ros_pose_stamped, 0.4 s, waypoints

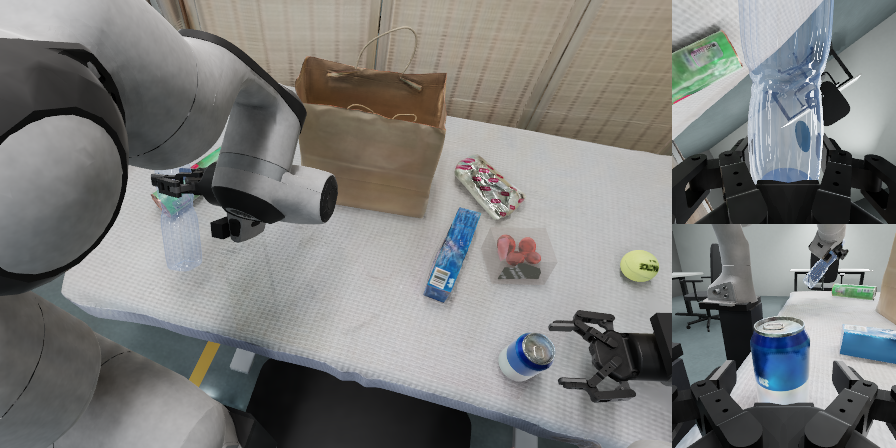R 297 -301 82, -19 97 -18, 98 19 0, 85. L 376 422 206, 13 94 -32, -79 29 54, 52. Camera -15 6 811, 52 15 -84, 28 -96 1
right_pose: {position: {x: 0.2967, y: -0.3005, z: 0.0818}, orientation: {x: -0.490, y: -0.590, z: -0.408, w: 0.496}}
right_gripper: {position: 0.0849}
left_pose: {position: {x: 0.3763, y: 0.4217, z: 0.2057}, orientation: {x: -0.330, y: 0.744, z: 0.495, w: 0.305}}
left_gripper: {position: 0.0520}

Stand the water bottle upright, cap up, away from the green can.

right_pose: {position: {x: 0.2997, y: -0.3327, z: 0.0961}, orientation: {x: -0.486, y: -0.592, z: -0.409, w: 0.496}}
right_gripper: {position: 0.0850}
left_pose: {position: {x: 0.3457, y: 0.4409, z: 0.2178}, orientation: {x: -0.417, y: 0.640, z: 0.533, w: 0.364}}
left_gripper: {position: 0.0124}
